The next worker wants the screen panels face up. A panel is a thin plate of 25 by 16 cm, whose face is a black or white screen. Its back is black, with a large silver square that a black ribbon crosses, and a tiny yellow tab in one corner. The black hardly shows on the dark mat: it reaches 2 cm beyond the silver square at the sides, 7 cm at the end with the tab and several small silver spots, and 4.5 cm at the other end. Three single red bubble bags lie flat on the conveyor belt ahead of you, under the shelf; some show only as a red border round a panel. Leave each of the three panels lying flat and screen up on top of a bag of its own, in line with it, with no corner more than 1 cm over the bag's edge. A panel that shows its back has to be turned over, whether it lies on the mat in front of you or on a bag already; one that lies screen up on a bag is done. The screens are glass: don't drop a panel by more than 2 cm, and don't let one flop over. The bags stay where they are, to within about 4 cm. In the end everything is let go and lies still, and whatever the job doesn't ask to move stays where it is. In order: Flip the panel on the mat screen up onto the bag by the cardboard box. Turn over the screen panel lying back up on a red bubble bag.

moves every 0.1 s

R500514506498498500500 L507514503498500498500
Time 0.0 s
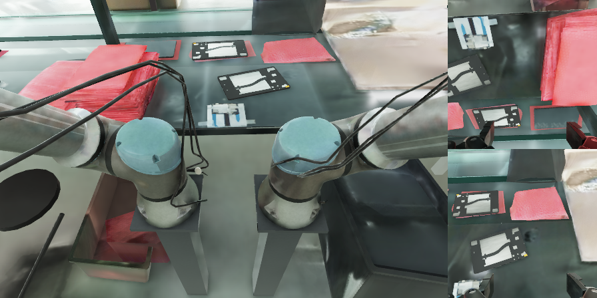C547 R558539432501589546600501496088 L454540437503589545400500506087

R500528513495496499500 L513528507496500495500
R499552524491492499500 L525552512493501491485
R499572533488489499500 L534572517490501488485
R499587540485486499488 L540586520488502486471
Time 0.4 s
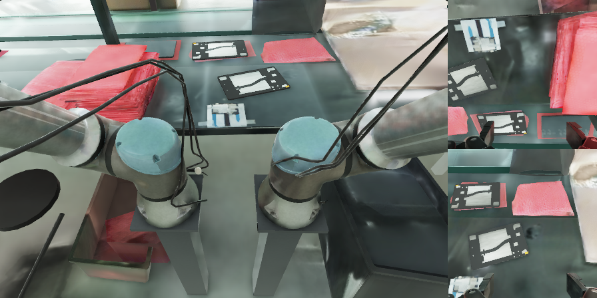C547 R557550437500591541600500502088 L459550440508591540400506507083

R500596543484484500488 L544595522486502485471
R500600545483483500475 L546599522486502484465
R501602545483483501475 L547601523485501484471
R501603545484483501473 L548602522485501484464
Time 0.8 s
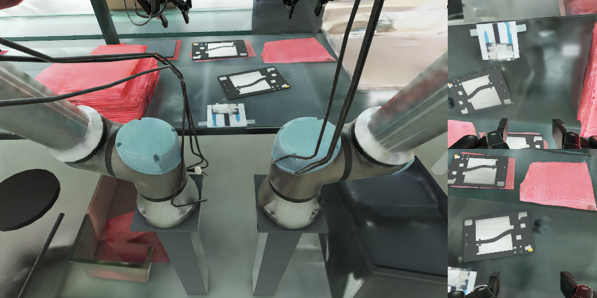C547 R557573448495596527599501515069 L470574446521593529402520507054

R501604545484483501474 L548603522485501484471
R500605545484483501473 L548603521485501484464
R500605544484483501474 L548603521485501484471
R500604545484482502486 L548603521485501484464
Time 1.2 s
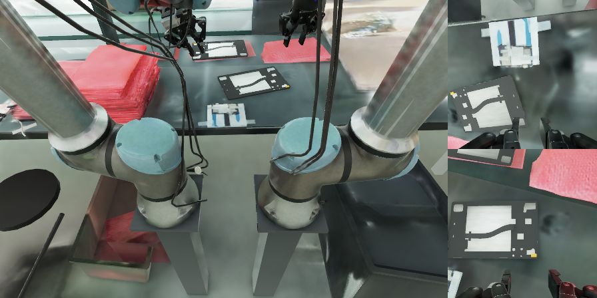C547 R557595458492599515596504527049 L481595451532593519405531505029

R500604546485482502487 L548603520485501484471
R500596542486484502500 L544594518486501485479
R501588539488485502500 L540586516487501486485
R501570530490488502500 L531568513490501489493
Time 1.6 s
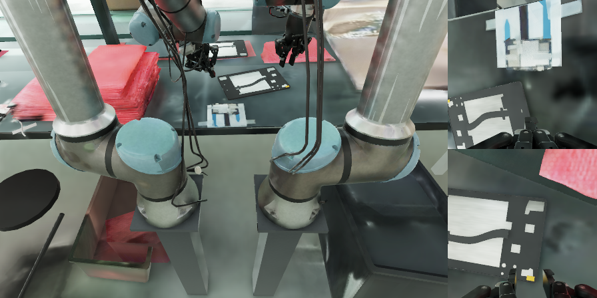C547 R558621469489599499591511541036 L493621456545589506411545501000

R501555524493491502500 L524553510492501492500
R500536515495494501500 L516534507495501495500
R500521510497497501500 L510521505497500497500
R500511505 L505511503
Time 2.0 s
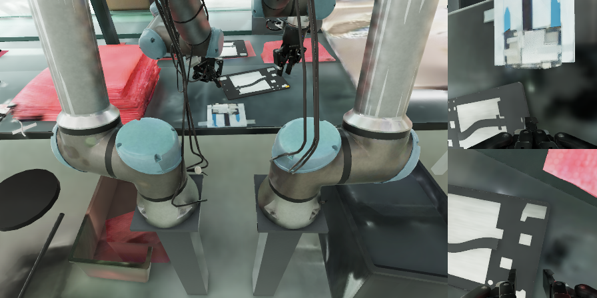C547 R558631473488599494588514546036 L497631457549587501413549499000

R500505503 L503505502
R500502502 L502502501
hold
hold
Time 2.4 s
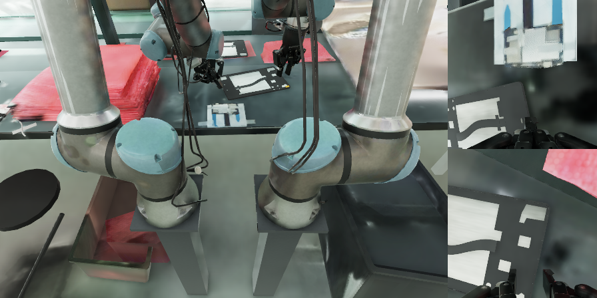C547 R558632474487599493588514546036 L498632458550587501413550498000

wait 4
R500501499 L500501500
R500502500 L499502501
R500503500 L499502501
R500504500 L499503501
R501505499 L499503501
R501505499 L499503502
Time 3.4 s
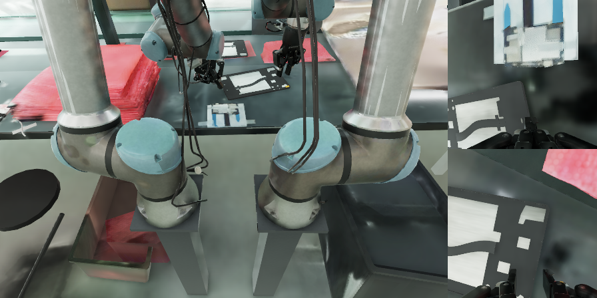C547 R558633474487599493588514546036 L498633458550587500413550498000

R501505499 L499503502
R500505499 L500503502
R500505500 L500503502
R500505500 L500503502
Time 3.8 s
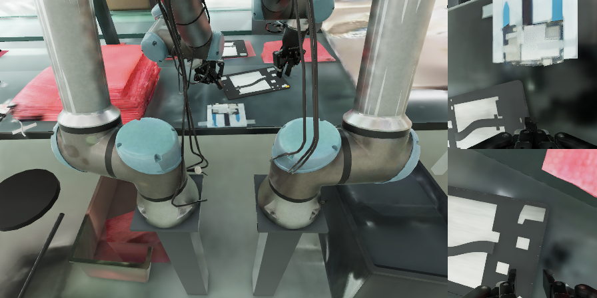C547 R558634474487599493588514546036 L498633458550587501413550498000

R500505500 L499504501500501500500
R500505500 L499503501
R500505499 L499503501
R500505499 L499503501
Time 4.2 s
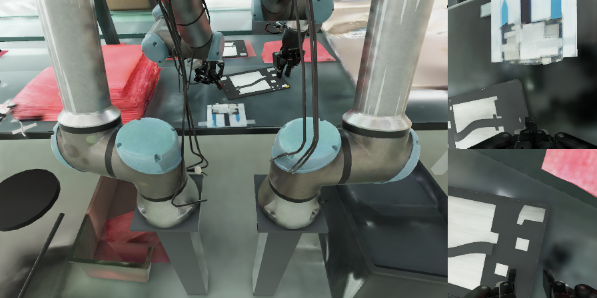C547 R558635475487599493588514546036 L498634459550587500413550499000

R501505499 L499504501
R501505499 L499504501
R501505500 L499504502
R500505500 L500503502
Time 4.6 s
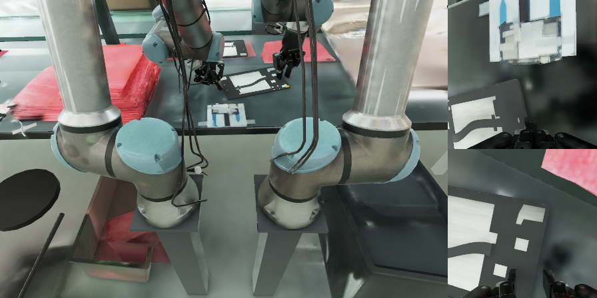C547 R558636475487599493588514546036 L498635459550587500413550499000

R500505500 L500503502
R500505499 L500503501
R500504499 L499503500
R500504499 L499503500
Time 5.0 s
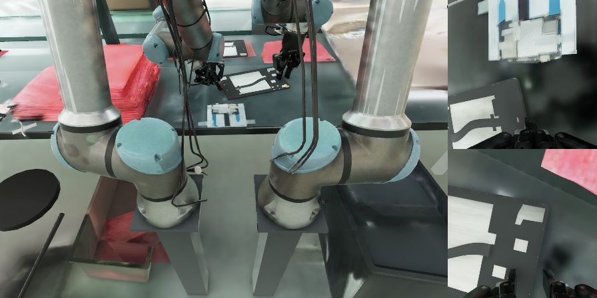C547 R558637475487599493588514546036 L498636459550587500413550499000

R500504499 L499503500
R500504499 L499503500
R500504499 L499503500
R500504499 L499504499
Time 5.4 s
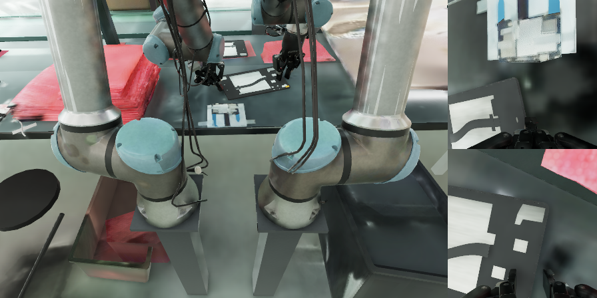C547 R558637475487599493588514546036 L498636460550587500413550499000

R500504499 L499503499
R500504499 L499504499
R500505499 L499504499
R500500500 L500500500
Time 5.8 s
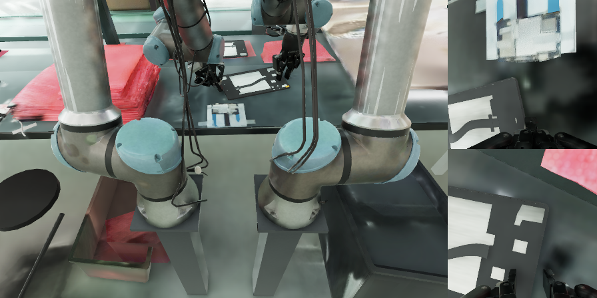C547 R558637475487599494588514546036 L498637460550587500413550499000

L500500500
R500499500
R500498501
R500498501
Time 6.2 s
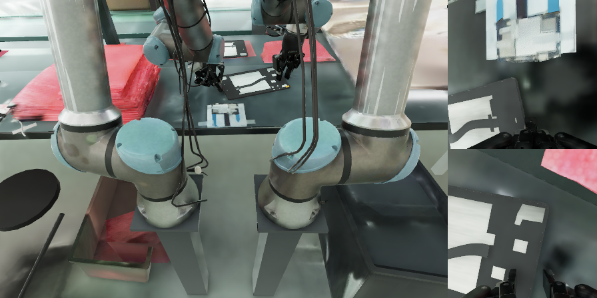C547 R558637475487599493588514546036 L498637460550587500413550499000

hold
L500501500
L499501500
L499502499
L499503499
L499504499
L499505499
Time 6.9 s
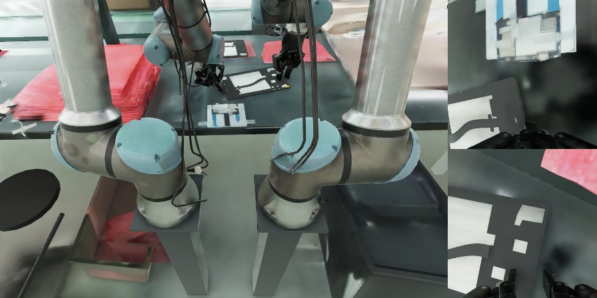C547 R558637475487599493588514546036 L498637460550587500413550499000

L499505499
L500500500
hold
L500499499
L499499499
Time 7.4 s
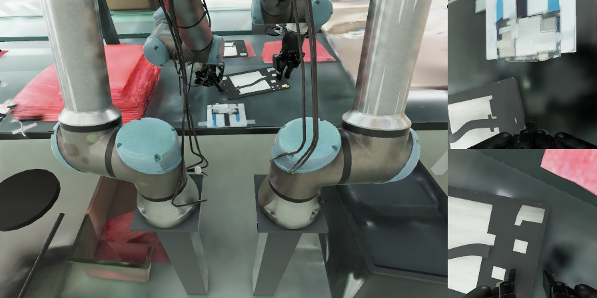C547 R558637475487599493588514546036 L498637460550586500414550499000

hold
hold
hold
hold
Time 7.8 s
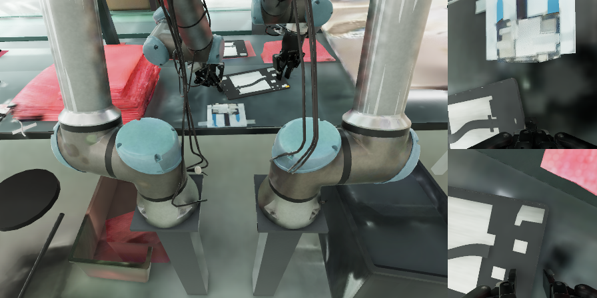C547 R558637475487599493588514546036 L498637459550587500413550499000

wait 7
R500502500
R499504500 L500501500
R498504499
R497504498
R496503498
R496502498
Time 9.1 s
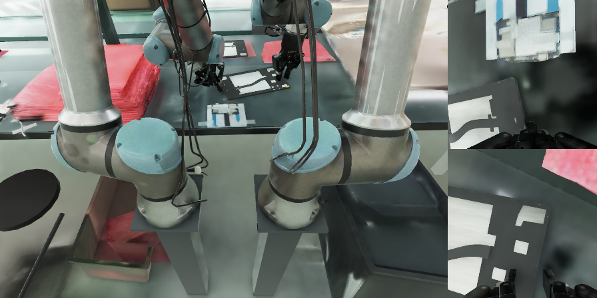C547 R558637475487599493588514546036 L498637460550587500413550499000

R495502497
R495502497
R496502497
R500500500
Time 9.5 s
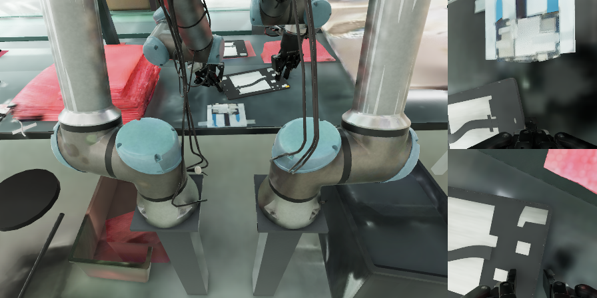C547 R557638475488599494588514546037 L498637460550587500413550499000

hold
R501499500
R501498500
R500498501
hold
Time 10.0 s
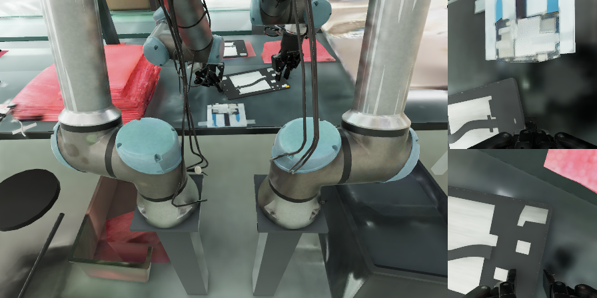C547 R557637475488599493588514546037 L498637459550587500413550499000

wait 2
R499499500
R498500500
R498500499
R497500499
R497500498
R497500498
R497501498
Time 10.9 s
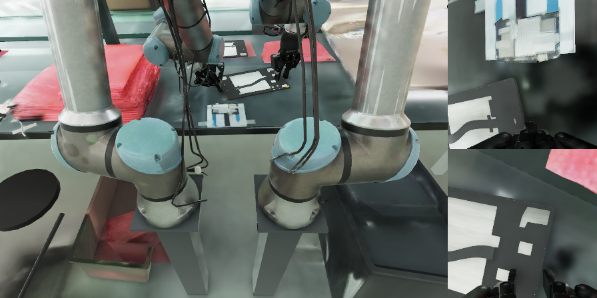C547 R556637475487599493588514546037 L498637459550587500413550499000

R497501498
R496501497
R496501497
R496501497
